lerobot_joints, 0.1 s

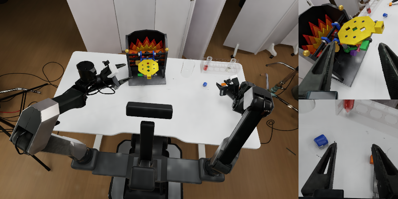R joints -21 128 -42 -58 39 -24, 465 -404 74, 87 34 -37, 39 -92 8, 46. L joints -22 83 -46 -24 -27 27, 308 121 314, 63 -75 -19, -76 -54 -37, 58. Camera -163 -15 902, 50 3 -87, 8 -100 1
{"right_j1.pos": -21.3, "right_j2.pos": 128.5, "right_j3.pos": -42.4, "right_j4.pos": -57.6, "right_j5.pos": 39.3, "right_j6.pos": -23.5, "right_grip.pos": 49, "left_j1.pos": -22.0, "left_j2.pos": 82.7, "left_j3.pos": -46.1, "left_j4.pos": -24.1, "left_j5.pos": -27.3, "left_j6.pos": 27.4, "left_grip.pos": 61}

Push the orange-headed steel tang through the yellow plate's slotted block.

{"right_j1.pos": -23.8, "right_j2.pos": 132.5, "right_j3.pos": -44.3, "right_j4.pos": -58.7, "right_j5.pos": 38.4, "right_j6.pos": -21.8, "right_grip.pos": 49, "left_j1.pos": -22.0, "left_j2.pos": 82.7, "left_j3.pos": -46.1, "left_j4.pos": -24.1, "left_j5.pos": -27.3, "left_j6.pos": 27.4, "left_grip.pos": 62}
